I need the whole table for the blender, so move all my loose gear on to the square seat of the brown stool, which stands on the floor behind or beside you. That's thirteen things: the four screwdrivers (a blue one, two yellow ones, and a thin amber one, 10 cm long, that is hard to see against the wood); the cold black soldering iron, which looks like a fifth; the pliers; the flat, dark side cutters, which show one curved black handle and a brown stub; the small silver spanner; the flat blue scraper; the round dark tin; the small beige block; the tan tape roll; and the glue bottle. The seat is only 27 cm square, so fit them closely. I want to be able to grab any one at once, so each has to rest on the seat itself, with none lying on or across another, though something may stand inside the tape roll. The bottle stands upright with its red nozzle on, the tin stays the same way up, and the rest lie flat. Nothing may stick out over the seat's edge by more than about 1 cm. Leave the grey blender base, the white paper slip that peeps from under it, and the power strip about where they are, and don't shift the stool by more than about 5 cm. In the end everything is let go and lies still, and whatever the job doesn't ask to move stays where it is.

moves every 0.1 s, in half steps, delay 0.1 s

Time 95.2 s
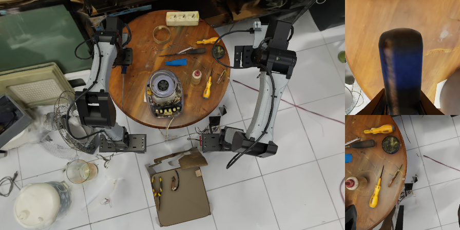C580 R568702341498588547600502502098 L450742352501599512600500491027

L588348419517588505490
L588370397517590505490
L587386383518588503490
L582420362514588502490
L577444353514586500490
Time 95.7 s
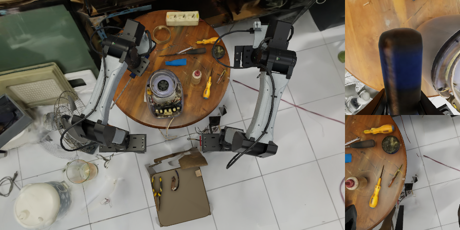C580 R568702341498588547600502502098 L469719335508598519578506438027

L570476345508584499490
L563502344504582501490
L562520350497582504490
L565526357495584507490
L566526359497584508490
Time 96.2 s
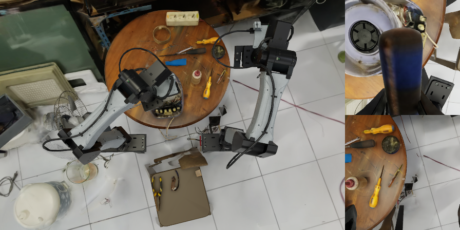C580 R568702341498588547600502502098 L484718303515598511528507404027

L566526361497584508490
L565536363499580508490
L569546368498576510490
L570562370501568508490
L574570374499560504490
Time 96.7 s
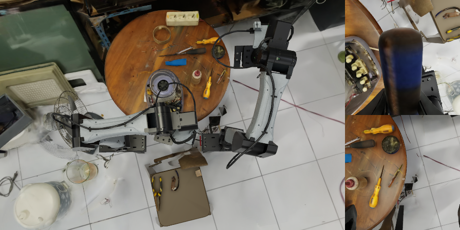C580 R568702341498588547600502502098 L497727273506600500467502406027

L571582378500552500490
L571588380499546496490
L570598382499540494490
L570602382497536491490
L570606384498532489490
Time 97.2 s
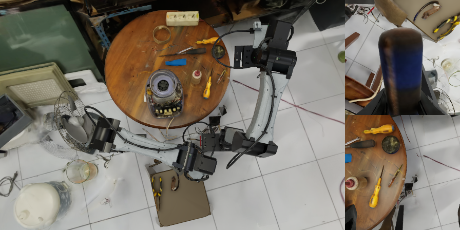C580 R568702341498588547600502502098 L507748249497600501435499424027

L570608384496528487490
L566612383494526487490
L564614383494524487490
L563612381492522487490
L567608375492522487490
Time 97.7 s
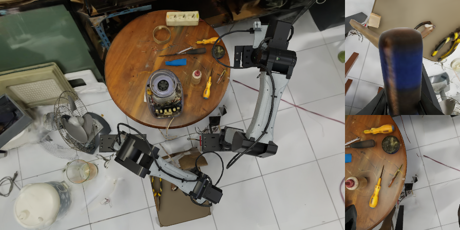C580 R568702341498588547600502502098 L514775229493600504420497439027

L568606373490520484490
L564608375490520486490
L552608381490518488490
L545608386492516488490
L539592401492512488490
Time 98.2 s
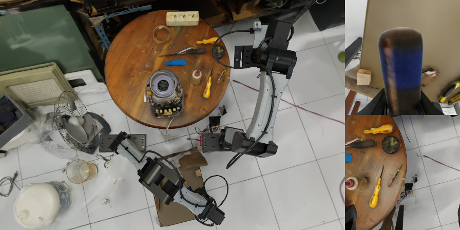C580 R568702341498588547600502502098 L523801208496600503413498451027

L533576414493510491490
L527550438493506493490
L524532453493504493490
L517510470495502493490
L514498476495502495490
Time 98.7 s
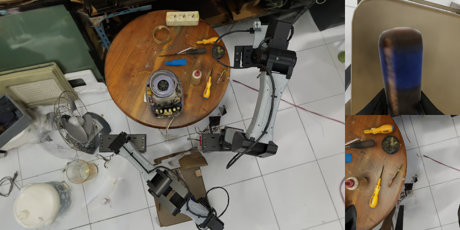C580 R568702341498588547600502502098 L526817197498600502410499456027

L512492478497502495490
L510492477497502495490
L507494481
L503496484
L502496486
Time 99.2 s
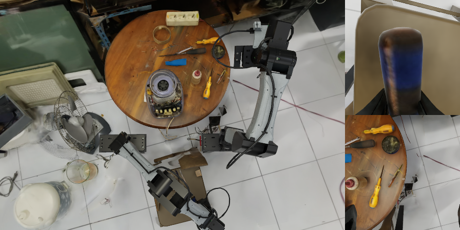C580 R568702341498588547600502502098 L527817195499600501410499457027

L501496492
hold
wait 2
L503518505500496500490
L505532507
L507538507500494500490
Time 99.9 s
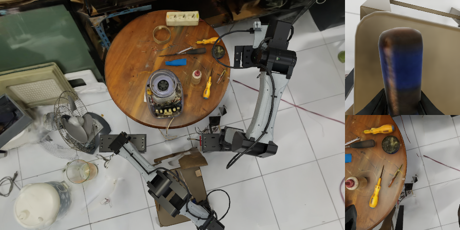C580 R568702341498588547600502502098 L527817194500600500409500458027

L507536505
L510526500498494498490
L515516496497496495490
L515514494497496495490
L512514498496496497490
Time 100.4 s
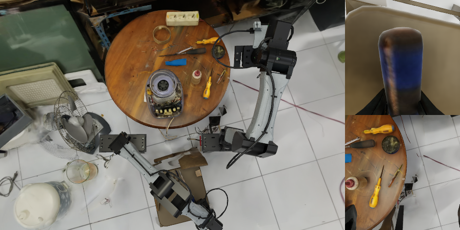C580 R568702341498588547600502502098 L526824195498600501410499457027

L510514500496496497490
L508514501
L508512501
L508512501
L508512503
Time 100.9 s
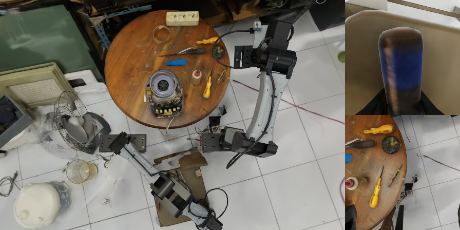C580 R568702341498588547600502502098 L527826194499600501410500457027

L508508503
L510504502
L510500500
L510500502
L510500502
L508502501
L508500503
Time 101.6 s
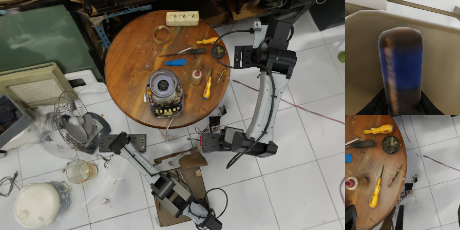C580 R568702341498588547600502502098 L527828194499600500410500457027

L506500503
L504500503
hold
hold
hold
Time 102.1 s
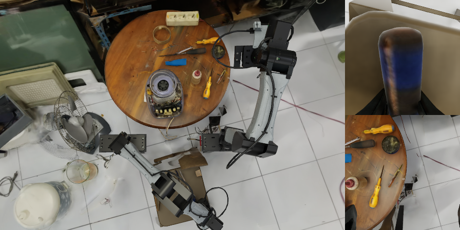C580 R568702341498588547600502502098 L528828194500600500410500456027

L498500500500500500514
L498500500500500500509
L498500500500500500506
hold
hold
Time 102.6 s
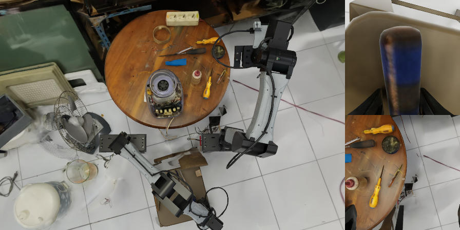C580 R568702341498588547600502502098 L528828194500600500411500455036

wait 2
L500492500
L502484498
L505470495498500498500
L507456493
L509428495497500495500
L513400494495500493500
L510366516491496490540
L506346536489490490540
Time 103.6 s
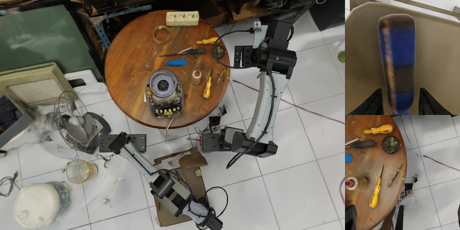C580 R568702341498588547600502502098 L527822196500600500411500455045

L489344575489484490540
L484348597489480490523
L468360608491478490514
L464366606489478490500
L456372604489476490500
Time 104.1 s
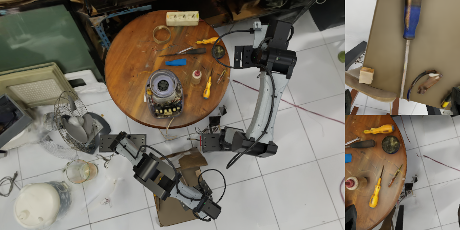C580 R568702341498588547600502502098 L521795215503600498416501445097

L452374606489474490500
L443376608489472492500
L435380609491470494500
L427382609490468496500
L419384608492466499500
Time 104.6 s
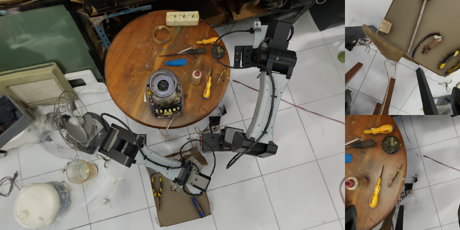C580 R568702341498588547600502502098 L511771238512599494429504430097

L413386609492462499500
L407390608492458501500
L405392608491450503500
L405394606491444505500
L416388604490434500500
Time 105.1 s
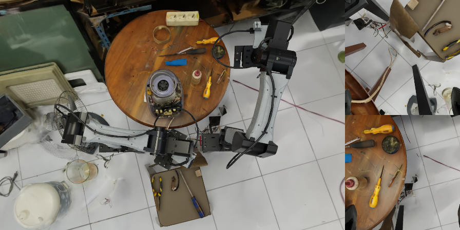C580 R568702341498588547600502502098 L498748262521598494456505411098

L426382603491428494500
L432386606491420492500
L434392607491416492500
R494508501502502500500 L433400608494412489500
R488516500502504500500 L434404607496410485500
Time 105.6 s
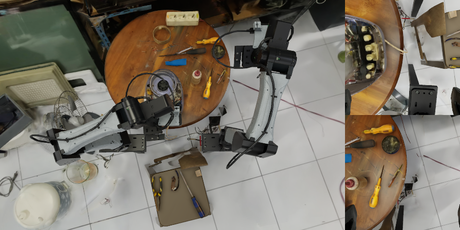C580 R568702341498588547600502501098 L487725288528596507513503401098

R481552505500508500461 L425414607501408484500
R480578509498514498461 L421420608503406484500
R481616519494530499460 L405434606507406485500
R485634532492548499477 L395442604509408485500
R486642538490560498487 L388452603510414488500
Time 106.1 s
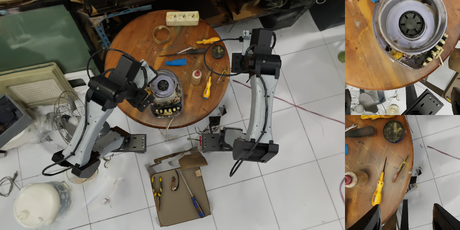C580 R562719339499592540600503496045 L469709314523593529575502433098

R489642541490568498500 L387456609514422488500
R491640541490570500500 L389458605516434490500
R492636537487570504500 L389456603517440493500
R490614533487564506500 L402456587519452495500
R489596529489556506500 L413462573519462497500
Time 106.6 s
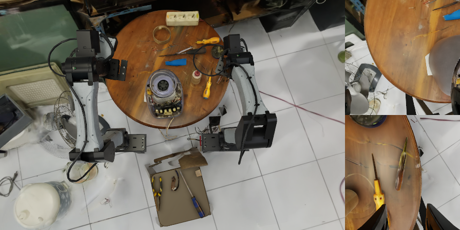C580 R557749343509597522593500462038 L444704334506591540599501483098

R495570519495540505500 L439476549516476499500
R499554508498526502500 L460486534516484499500
R502530502500516500500 L482486521514494498500
R502518502500510498500 L493486515512498498500
R502512498498506498500 L500486510511500498500
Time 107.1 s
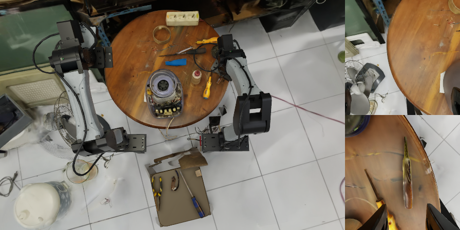C580 R555760346509598517583502445038 L432703341500590544600501500098

R503512494 L503486509510502500500
R501512492494502497500 L503488509510502500500
R502512490494500497500 L503488509508502499500
R501512492494500497500 L503488507508500499500
R503508492 L502488502506500499500
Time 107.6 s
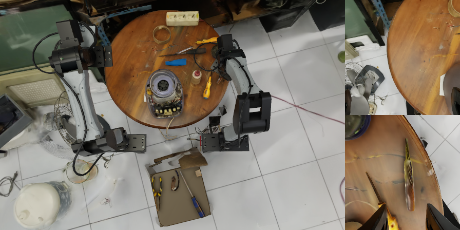C580 R555761346509598517582502443038 L432703343500589546600500499098

R503504496 L502490500
R503500496 L500492498
L500494498
hold
hold
